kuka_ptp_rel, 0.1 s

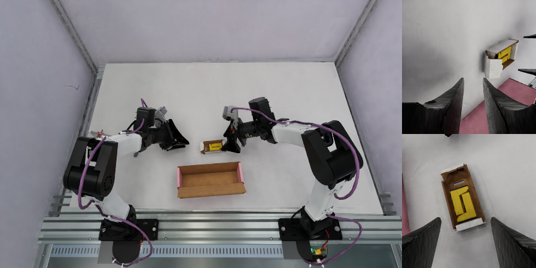R joints 25 104 53 4 -50 -29, 314 -32 52, 9 87 -48, 97 -18 -16, 63. L joints -12 95 42 3 34 -38, 316 124 41, 40 -66 -64, 6 -68 73, 23. Camera -167 21 946, 50 4 -87, 0 -100 -4

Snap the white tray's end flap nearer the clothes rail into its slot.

R: PTP_REL {A1 -0.46, A2 1.45, A3 -0.53, A4 2.41, A5 -1.81, A6 -1.50}
R: GRIP(64.1)
L: PTP_REL {A1 0.05, A2 0.04, A3 -0.04, A4 -0.06, A5 0.07, A6 0.03}
L: GRIP(23.0)
